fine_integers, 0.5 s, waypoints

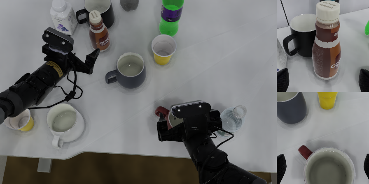R 259 -118 126, 71 19 -67, 26 -96 0, 99. L 444 162 111, 81 -35 -47, -40 -92 0, 87. Camera 20 -22 891, 36 2 -93, 6 -100 0
25927,-11837,12631,-27564,-3731,-12206,9915,44419,16230,11150,24751,-5189,14882,8722

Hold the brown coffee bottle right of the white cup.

25947,-11861,12626,-27568,-3743,-12204,9976,44617,15733,12004,24400,-5201,15205,8784
